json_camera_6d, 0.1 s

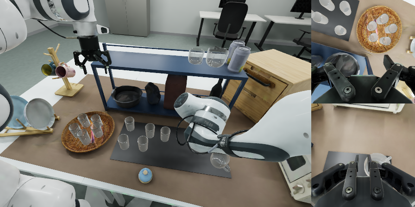R 315 184 661, 66 58 48, -6 67 -74, 22. L -281 -141 661, -2 83 55, -99 7 -15, 88. Camera 700, 2 -73 -68
{"right": {"position": [0.315, 0.184, 0.661], "rotation": [0.748, -0.459, -0.479, -0.058, 0.674, -0.737], "gripper": 0.022}, "left": {"position": [-0.281, -0.141, 0.661], "rotation": [0.169, 0.548, -0.819, -0.985, 0.075, -0.153], "gripper": 0.088}}

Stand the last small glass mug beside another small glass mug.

{"right": {"position": [0.319, 0.189, 0.654], "rotation": [0.732, -0.458, -0.504, -0.088, 0.670, -0.737], "gripper": 0.022}, "left": {"position": [-0.281, -0.141, 0.661], "rotation": [0.169, 0.548, -0.819, -0.985, 0.074, -0.153], "gripper": 0.088}}
